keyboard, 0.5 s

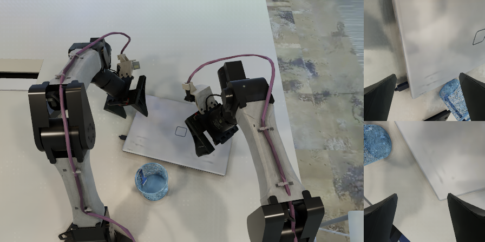R 67 674 291, -47 88 6, 67 31 67, 70. L -150 737 429, 51 86 0, 84 -50 -20, 87. Camera 807, 0 88 48, 100 0 0

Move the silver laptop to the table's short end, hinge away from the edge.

R> d56 f48 w47 k10 e39 j6 z16
